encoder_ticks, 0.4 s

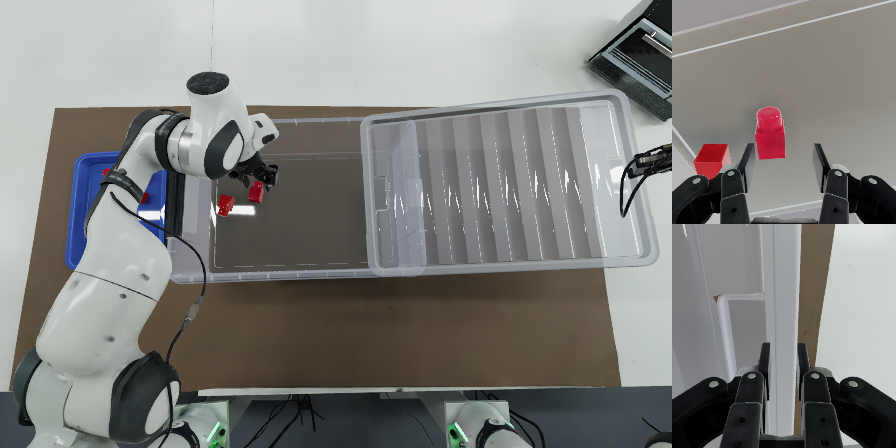R joints -15 19 -3 -79 -6 101 -18, 640 -630 259, 0 -12 -99, 4 -99 12, 21. L joints -15 45 -7 -62 0 95 -5, 673 210 68, -23 -2 -97, -19 -98 7, 56. Camera 427 10 879, 17 -1 -99, -1 -100 1
1873,2265,2009,1152,1980,3197,1845,21,1883,2555,1965,1340,2051,3132,1988,56

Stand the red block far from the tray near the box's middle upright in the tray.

1873,2265,2009,1152,1980,3197,1845,0,1877,2532,1971,1307,2087,3136,1980,56
